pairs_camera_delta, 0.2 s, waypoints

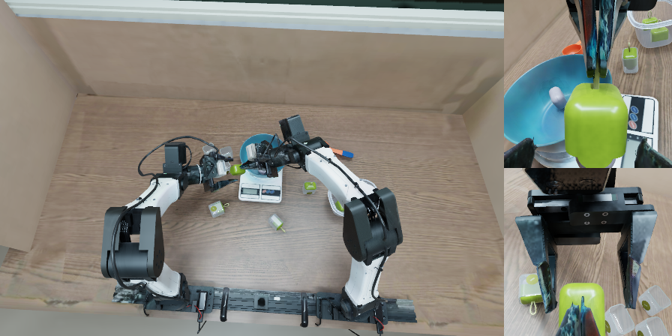R -23 -4 819, -90 27 33, -20 -95 24, 3. L -64 7 861, 90 -11 42, 21 96 -21, 61. Camera 928, 0 -46 -89

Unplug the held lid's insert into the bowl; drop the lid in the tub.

R: position x=+0 y=+0 z=+0 rotation rx=+0.1 ry=+0.0 rz=+0.0 grip=-3 | L: position x=+4 y=+9 z=+3 rotation rx=-1.4 ry=-0.5 rz=+0.3 grip=+1
